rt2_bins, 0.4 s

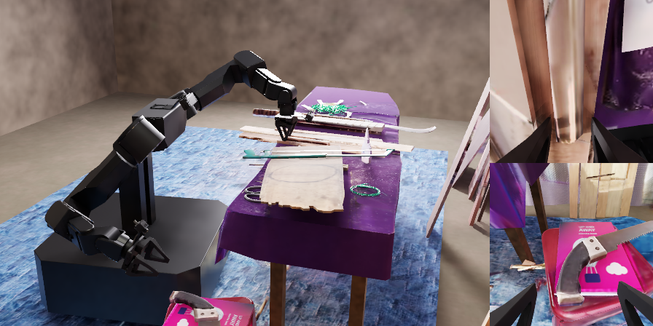R 260 -502 -143, 93 -7 -37, -8 -100 1, 74. L 528 238 27, -1 0 -100, -21 -98 1, 37. Base. Camera 742 -1789 661, -17 92 -34, 98 18 0

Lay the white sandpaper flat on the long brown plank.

0 128 128 128 128 128 128 65 141 119 163 130 129 136 138 128 128 128
